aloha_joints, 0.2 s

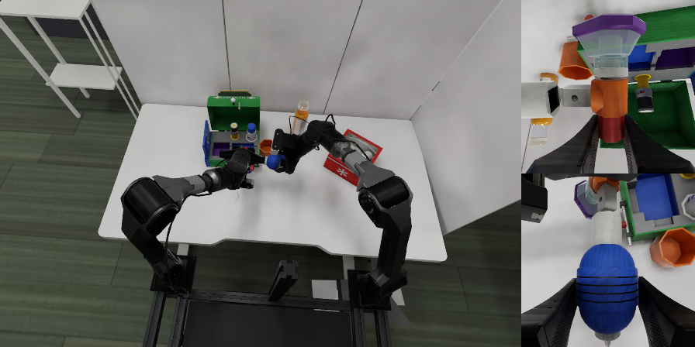R joints 30 118 -94 26 59 -65, 362 0 137, 1 47 -89, 100 -8 -3, 56. L joints -40 96 -51 86 29 72, 387 119 154, 79 -5 -61, 6 100 0, 22. Camera -136 40 961, 48 2 -88, 8 -100 2
[-0.702, 1.668, -0.891, 1.505, 0.506, 1.255, 0.22, 0.516, 2.068, -1.648, 0.447, 1.027, -1.142, 0.57]

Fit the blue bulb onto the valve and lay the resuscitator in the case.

[-0.702, 1.664, -0.894, 1.514, 0.484, 1.250, 0.00, 0.517, 2.067, -1.645, 0.444, 1.029, -1.142, 0.15]
